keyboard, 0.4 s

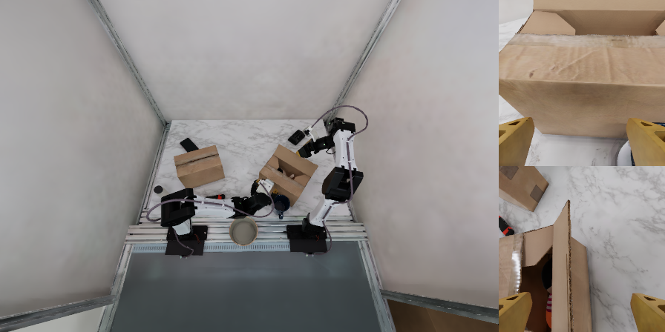R 273 755 522, -67 72 18, 59 37 72, 79. L 102 841 355, 51 39 76, 83 1 -56, 72. Camera 984, 1 87 49, 100 -1 0

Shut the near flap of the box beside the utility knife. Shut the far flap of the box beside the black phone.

R> x2 L> d8 f1 w11 x1
